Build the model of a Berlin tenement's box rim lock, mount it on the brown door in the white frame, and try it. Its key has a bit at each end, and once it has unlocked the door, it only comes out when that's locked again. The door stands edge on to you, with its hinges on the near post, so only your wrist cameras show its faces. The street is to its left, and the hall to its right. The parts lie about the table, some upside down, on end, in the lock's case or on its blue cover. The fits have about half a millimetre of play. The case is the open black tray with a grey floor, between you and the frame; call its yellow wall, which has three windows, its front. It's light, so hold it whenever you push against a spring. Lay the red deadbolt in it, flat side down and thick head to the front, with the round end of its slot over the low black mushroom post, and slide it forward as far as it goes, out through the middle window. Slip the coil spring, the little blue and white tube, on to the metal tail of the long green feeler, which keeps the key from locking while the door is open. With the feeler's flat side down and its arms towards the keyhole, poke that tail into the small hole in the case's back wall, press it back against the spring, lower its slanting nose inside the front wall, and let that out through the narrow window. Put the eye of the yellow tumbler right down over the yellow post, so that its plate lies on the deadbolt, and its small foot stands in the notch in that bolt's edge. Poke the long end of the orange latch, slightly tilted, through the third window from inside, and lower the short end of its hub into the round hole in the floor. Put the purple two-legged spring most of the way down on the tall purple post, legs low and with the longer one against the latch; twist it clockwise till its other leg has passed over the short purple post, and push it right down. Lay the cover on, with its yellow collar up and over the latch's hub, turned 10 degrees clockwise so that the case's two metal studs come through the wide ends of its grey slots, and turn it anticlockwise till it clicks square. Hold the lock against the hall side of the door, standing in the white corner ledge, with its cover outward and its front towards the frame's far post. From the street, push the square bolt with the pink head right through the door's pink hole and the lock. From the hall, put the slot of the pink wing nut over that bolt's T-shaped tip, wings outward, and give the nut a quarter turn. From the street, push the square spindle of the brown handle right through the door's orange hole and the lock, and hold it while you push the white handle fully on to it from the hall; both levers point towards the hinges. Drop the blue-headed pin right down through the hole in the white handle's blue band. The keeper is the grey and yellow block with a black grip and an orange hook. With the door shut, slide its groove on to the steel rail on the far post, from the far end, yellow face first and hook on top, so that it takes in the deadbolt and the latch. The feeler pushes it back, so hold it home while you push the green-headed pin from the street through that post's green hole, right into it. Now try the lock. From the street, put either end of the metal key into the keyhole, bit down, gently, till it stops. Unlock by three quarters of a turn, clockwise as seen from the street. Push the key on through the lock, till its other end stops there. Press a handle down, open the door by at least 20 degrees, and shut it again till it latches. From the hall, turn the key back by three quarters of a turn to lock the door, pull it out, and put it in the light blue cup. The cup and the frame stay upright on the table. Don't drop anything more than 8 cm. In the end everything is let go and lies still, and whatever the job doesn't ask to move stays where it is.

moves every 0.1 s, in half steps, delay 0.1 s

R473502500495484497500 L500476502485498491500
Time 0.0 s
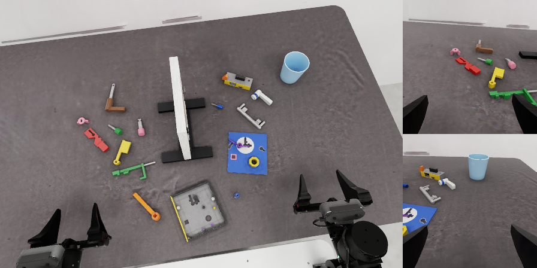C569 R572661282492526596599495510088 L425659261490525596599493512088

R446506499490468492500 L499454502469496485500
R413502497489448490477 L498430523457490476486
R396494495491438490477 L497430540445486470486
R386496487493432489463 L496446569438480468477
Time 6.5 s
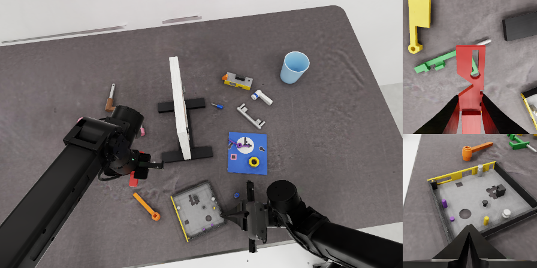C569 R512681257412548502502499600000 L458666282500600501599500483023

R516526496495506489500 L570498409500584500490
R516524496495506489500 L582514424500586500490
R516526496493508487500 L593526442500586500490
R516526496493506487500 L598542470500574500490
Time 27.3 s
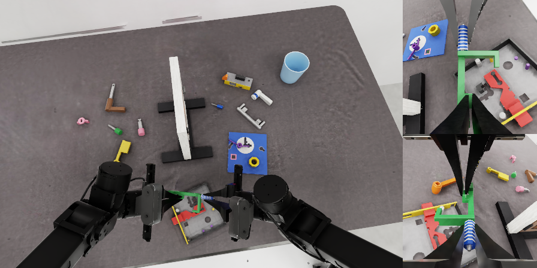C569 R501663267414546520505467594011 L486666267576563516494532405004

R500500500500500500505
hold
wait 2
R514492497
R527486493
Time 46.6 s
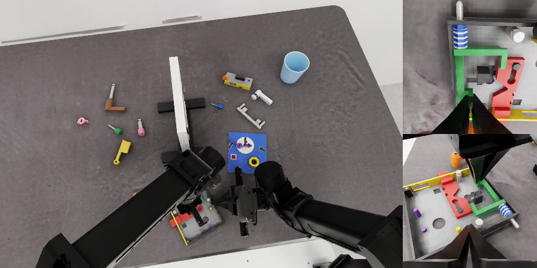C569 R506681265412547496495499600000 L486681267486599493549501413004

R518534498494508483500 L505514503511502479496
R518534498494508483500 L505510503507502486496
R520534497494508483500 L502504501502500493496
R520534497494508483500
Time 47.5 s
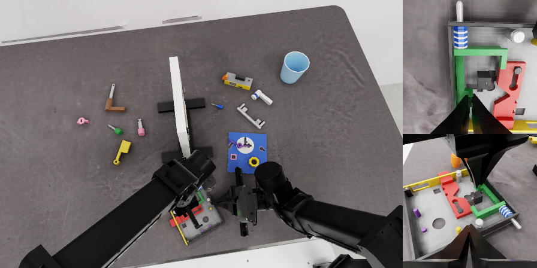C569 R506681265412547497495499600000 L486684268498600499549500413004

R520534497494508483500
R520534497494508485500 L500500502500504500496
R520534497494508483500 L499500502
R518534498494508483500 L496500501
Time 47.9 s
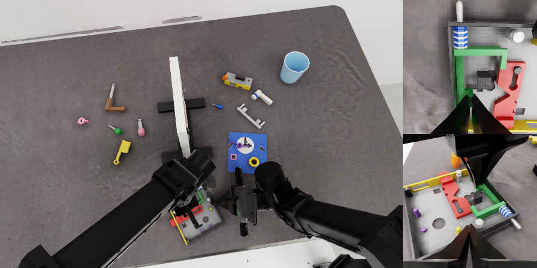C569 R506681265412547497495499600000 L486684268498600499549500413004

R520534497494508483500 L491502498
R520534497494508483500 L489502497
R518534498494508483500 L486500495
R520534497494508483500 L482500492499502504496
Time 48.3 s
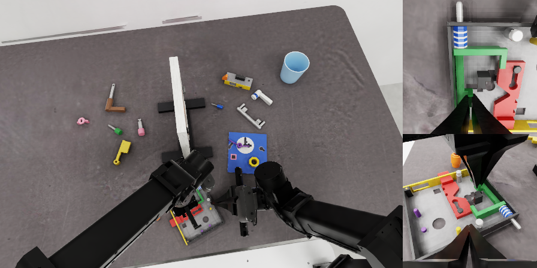C569 R506681265412547496495499600000 L486684268500600500548500412004

R520534497494508483500 L477502491499502506497
R520534497494508483500 L479502491498502507497
R520534497494508483500 L479500491496502509497
R520534497494508483500 L479500491496502509497
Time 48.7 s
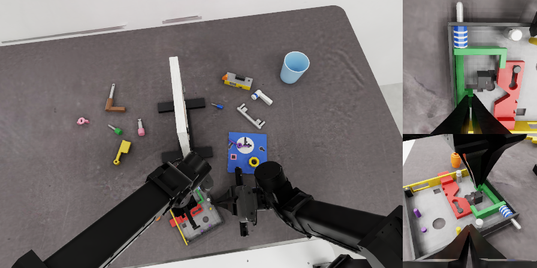C569 R506681265412547496495499600000 L486684268502600501548500412004

R520534497494508485500 L479500491496502509497
R520534497494508485500 L479502491496502509497
R518534498494508483500 L481502490496502509497
R518534498494508483500 L481500490496502509497
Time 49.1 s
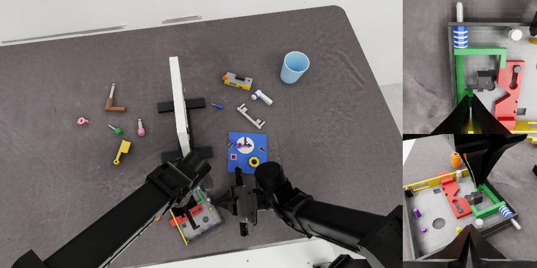C569 R506681265412547496495499600000 L486684268502600501547500412004

R520534497494508483500 L481500490496500509497
R520534497494508483500 L497500497
R520534497494508483500 L504500501
R520534497494508483500
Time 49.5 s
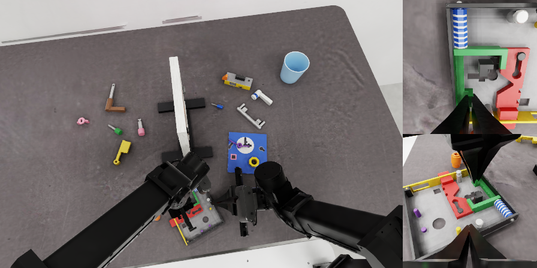C569 R506681264412547496495499600000 L483684266498600499547500412004

R520534497494508483500
R520534497494508483500
R520534497494508483500
R520534497494508483500
R520534497494508483500 L502500500
R520534497494508483500 L500502500
R520534497494508485500 L500500500500500500514
R520534497494508483500 L500500500500500502506
R520534497494508483500
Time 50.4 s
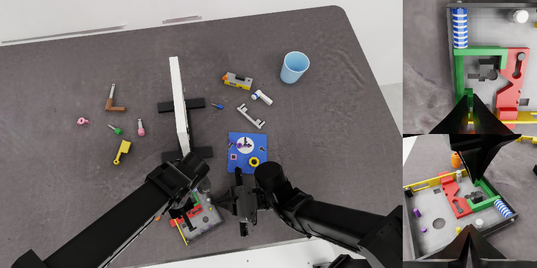C569 R506681264412547496495499600000 L483684266497600498547500412009

R520534497494508483500
R520534497494508483500 L501498504
R520534497494508483500
R520534497494508483500
R520534497494508483500 L502472501
R520534497494508485500 L500446502
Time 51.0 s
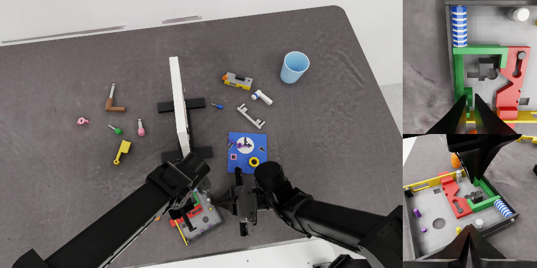C569 R506681264412547496495499600000 L483683266497600498547500412010

R520534497494508485500 L468430496498492500500
R520534497494508483500 L433426488497484503500
R520534497494508483500 L409428483493476506506
R520534497494508483500 L406432478493474506506
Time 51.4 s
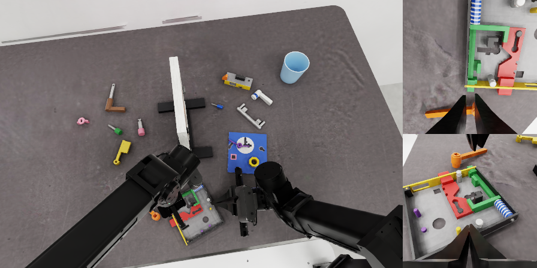C569 R506681264412547496495499600000 L476671266497600498553500415011

R520534497494508483500 L416444502491468506506
R520534497494508483500 L428456526491462506500
R520534497494508483500 L444478555489460507505
R520534497494508483500 L455494569489462507500
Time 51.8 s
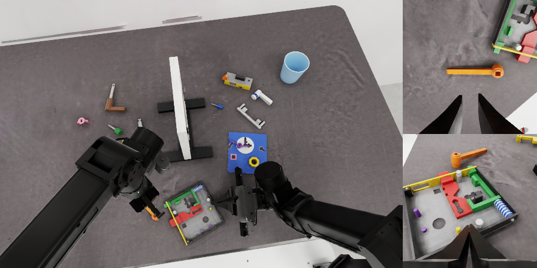C569 R506681264412547496495499600000 L463661269495600495568499427017

R520534497494508483500 L460510578489464507505
R520534497494508483500 L458518578489464507500
R520534497494508483500 L450526574489464507500
R520534497494508483500 L445532571489464507500
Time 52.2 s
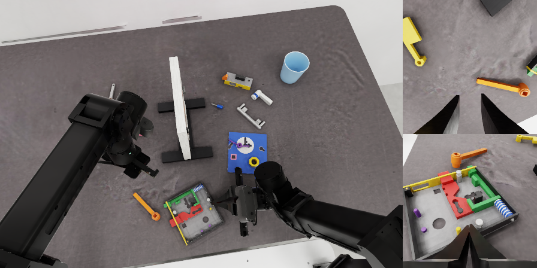C569 R506681264412547496495499600000 L455662285494599488584498446023

R520534497494508483500 L440536564489464507500
R520534497494508483500 L436542557489464507500
R520534497494508483500 L443546537491472504500
R520534497494508485500 L455546519491478504500
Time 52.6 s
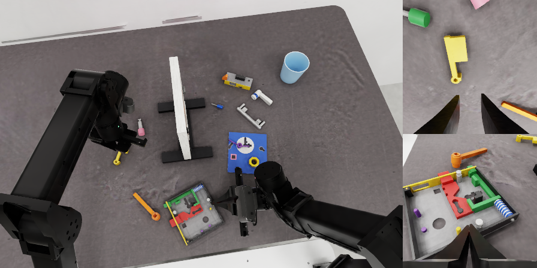C569 R506681264412547496495499600000 L444669299494598482594499467023

R520534497494508485500 L477538506494490501500
R518534498494508483500 L493532496
R520534497494508483500 L499518496
R520534497494508483500 L500504500
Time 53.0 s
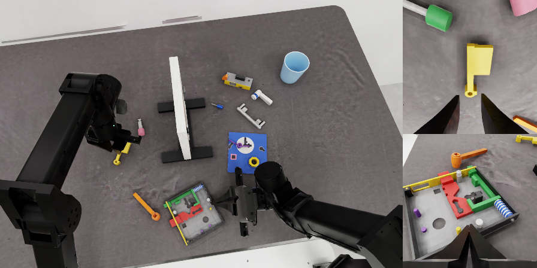C569 R506681264412547496495499600000 L438677301495597477597500476023

R520534497494508483500
R520534497494508483500
R520534497494508483500
R520534497494508483500
R520534497494508483500
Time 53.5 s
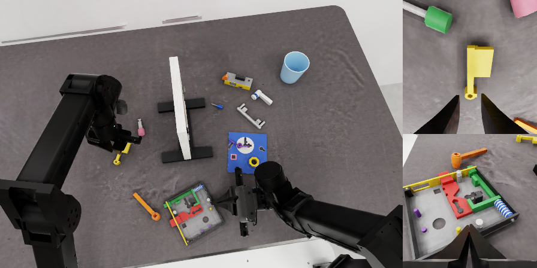C569 R506681264412547496495499600000 L438678301495597477597500476023

R520534497494508483500
R520534497494508483500
R520534497494508483500
R520534497494508483500 L499518494
R520534497496508483500 L498538490
R520534497496508483500 L499538494
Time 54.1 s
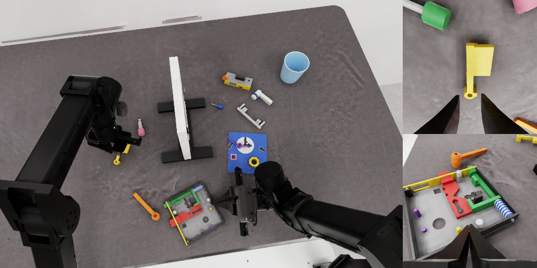C569 R506681264412547496495499600000 L438678300495597477597500476023

R520534497494508483500 L498526500
R520534497494510483500 L499514502
R520534497494510483500 L499510502
R518534500494508483500 L499506502
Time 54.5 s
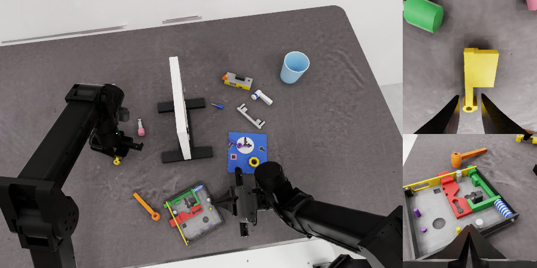C569 R506681264412547496495499600000 L438684299495597477597499476023

R518534500494508483500
R518534498494508485500 L499502502500498500476
R518534498494508485500 L498500500500498500477
R518532500494508485500 L498500500500498500489
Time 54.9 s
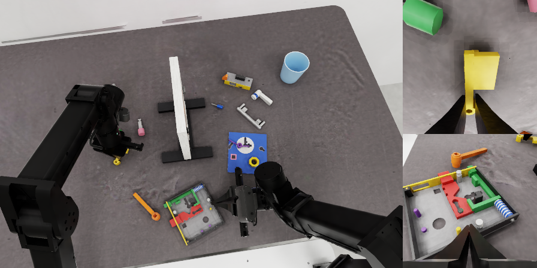C569 R506681264412547496495499600000 L438685299495597477597500476009

R520534499494508483500 L500502500498500500494
R520534497494508483500 L500502500500500500494
R518534498494508483500 L500502498498500500494
R518534498494510483500
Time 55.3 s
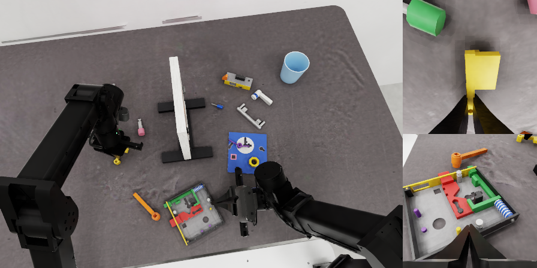C569 R506681264412547496495499600000 L438685299495597477597500476006

R520534497494510483500
R520534499494508483500
R518534500494508483500
R520534497494508483500
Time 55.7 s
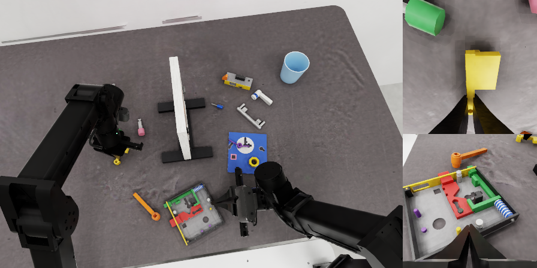C569 R506681264412547496495499600000 L438685299495597477597500476006

R520534497496508484500
R520534499496508484500
R518534500494508483500
R518534500494508483500
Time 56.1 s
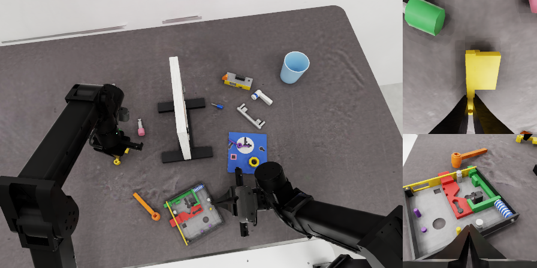C569 R506681264412547496495498600000 L438685299495597477597499476006

R518534498494508483500
R518534498494510483500
R518534500494510483500
R518534500496508483500 L502474500
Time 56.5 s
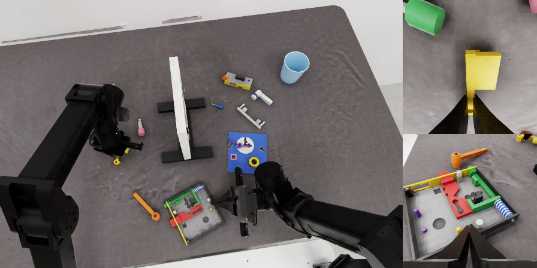C569 R506681264412547496495499600000 L438685299495597477597499476006

R518534500496508483500 L501446498
R520534499496508483500 L533436484510468506494
R520534499494508483500 L566436467517440512494
R518534500494510483500 L588442458524418513494
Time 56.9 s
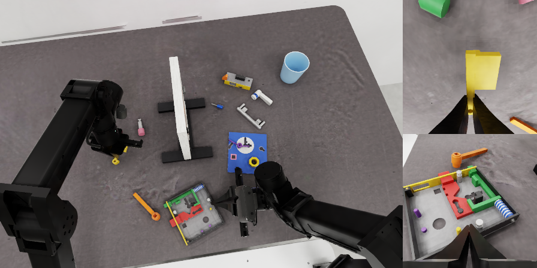C569 R506681264412547496495499600000 L439678298494597477598501481006

R518534498494510485500 L589450453527410510494
R518534500496510484500 L580458447528404505494
R518534500494508483500 L577460446528402503494
R518534500494508483500 L572464441524402498494
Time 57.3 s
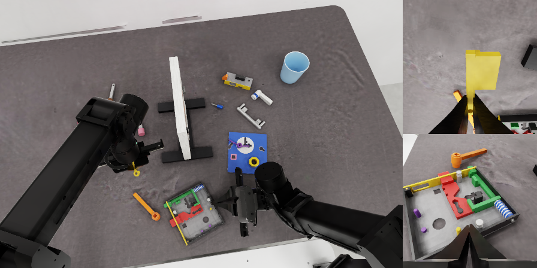C569 R506681264412547496495499600000 L457668286495599489592509539006

R520534499494508483500 L565468437523402494494
R520534499496508483500 L557476432520402489494
R520534497496508483500 L556480433519402485494
R520534499494510483500 L555492441514402480494
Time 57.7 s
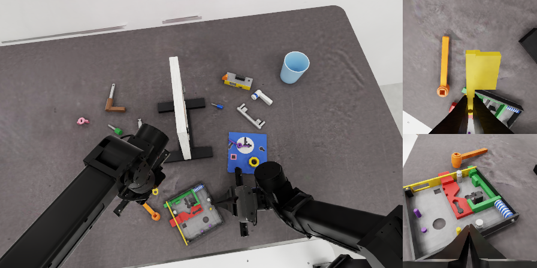C569 R506681264412547496495499600000 L468663273499600499561501579006

R520534499494510483500 L557498447511402479494
R518534500494508483500 L572514466506404476494
R518534500494508483500 L584524481503406472494
R518534500494510483500 L595536499502416473494
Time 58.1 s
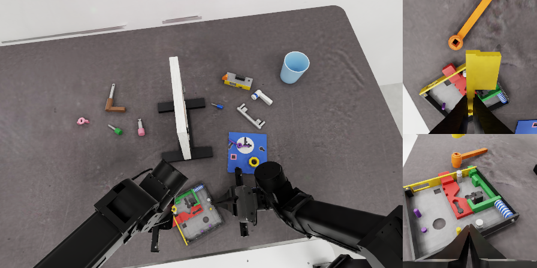C569 R506681264412547496495499600000 L481665260509599507499493600006

R520534499496510484500 L601542508498424474494
R518532500496510484500 L589542509496438476494
R518534500494508483500 L573536505497448478494
R518534500494508483500 L544536504499468486494
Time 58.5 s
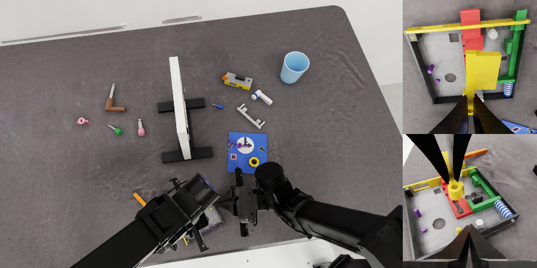C569 R506681264412547496495499600000 L498674260518598511457498590007

R518534500494508483500 L523538502500484492494
R518534500494508483500 L509522504501494496494
R518534500496508483500 L505504503
R518534500496508484500 L505496503
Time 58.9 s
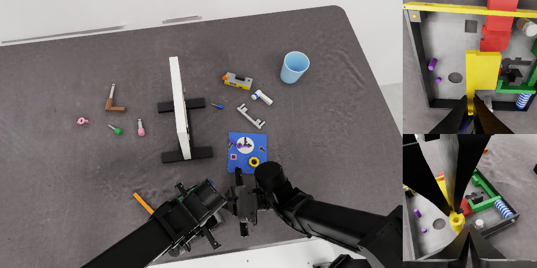C569 R506681264412547496495499600000 L502680260521597512448500585007

R518534500496510484500 L502496501
R518532500496510483500 L502496501
R518534500494510483500 L502496501
R518534500494508483500 L502496500
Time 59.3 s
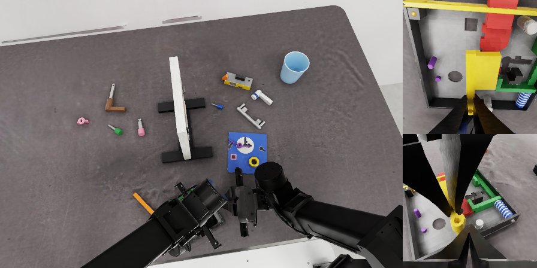C569 R506681264412547496495498600000 L502680260521597513448500585007

R518532500494508483500
R518534500494508483500
R518534500494508485500
R518534500496508484500
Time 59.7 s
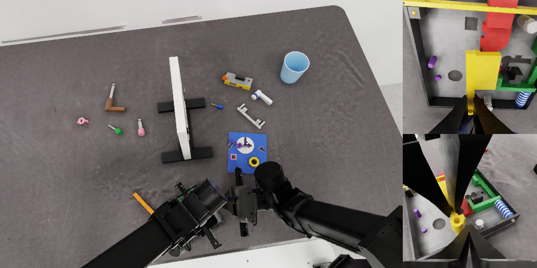C569 R506681264412547496495499600000 L502680260521597513448500585007

R518532500496510483500
R518534500496510483500
R518534500494508483500
R518534500494508483500
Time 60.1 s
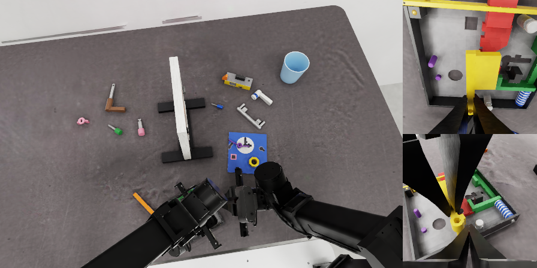C569 R506681264412547496495499600000 L502680260521597513448500585007

R520534499494508483500
R520534499496508484500
R518534500496508484500
R518532500494510485500 L502500501
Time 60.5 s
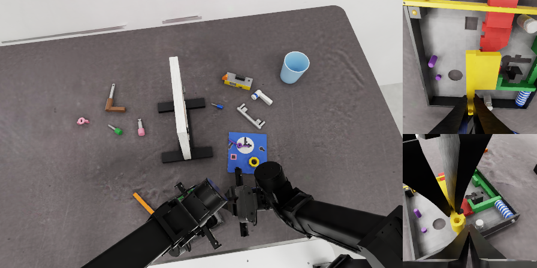C569 R506681264412547496495499600000 L502680260521597513448500585007

R518532500494510483500 L505502503499500502494
R518534500494510483500 L505502503
R518534500494508483500 L500504500
R518534500494508483500 L498504499
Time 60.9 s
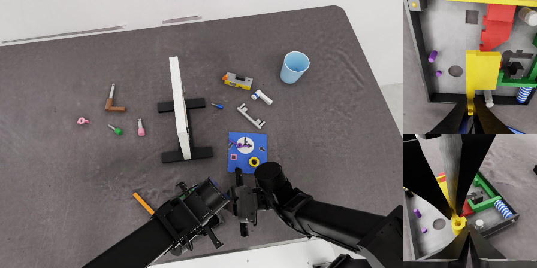C569 R506681264412547496495499600000 L503679260522597513448500585007

R518534500494508483500 L498504499
R518534500496508484500 L498504499
R518534500496508484500 L498504499
R518532500496508484500
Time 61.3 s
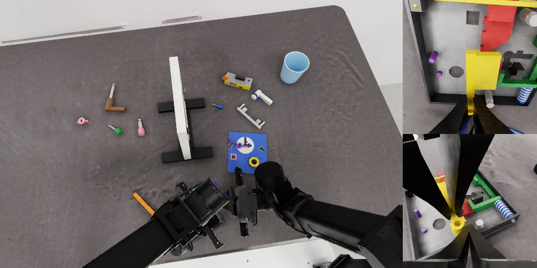C569 R506681264412547496495499600000 L503679260522597513448500585007

R518532500496510483500
R518534500496510483500
R518534500494508483500
R518534500494508483500
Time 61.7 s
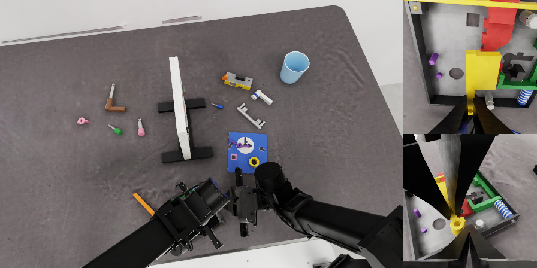C569 R506681264412547496495499600000 L503680260521597512448500585007

R518534500494508483500
R520534499496508484500
R520534499496508484500
R518532500494508483500 L498500500
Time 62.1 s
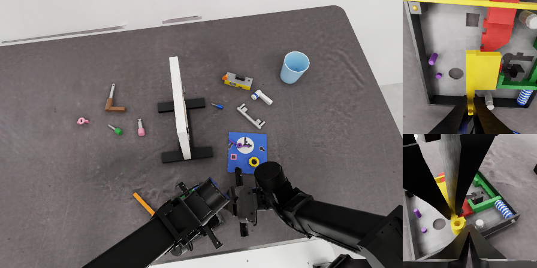C569 R506681264412547496495499600000 L503680260521597513448500585007

R518532500494510483500 L498502500
R520534499494510483500
R518534500496510484500
R518534500494510483500
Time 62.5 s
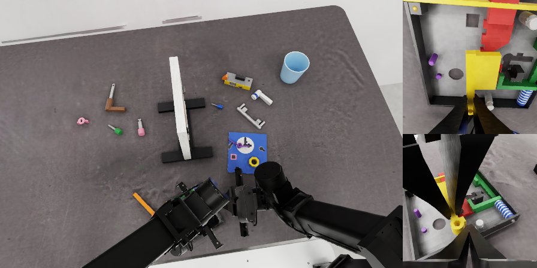C569 R506681264412547496495499600000 L503680260521597512448500585007

R518532500494508483500
R518534500494508483500
R518534500494508483500
R518532500496508484500
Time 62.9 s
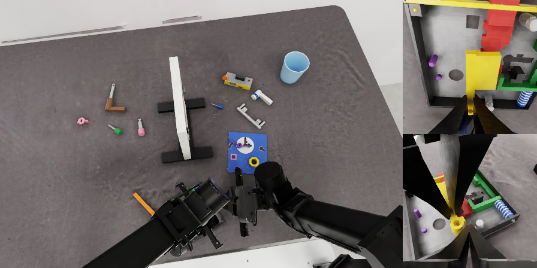C569 R506681264412547496495499600000 L503680260521597512448500585007

R518534500496508484500
R518534500496508484500 L500504502
R518532500496508483500 L500510500
R518532500496510483500 L500514500
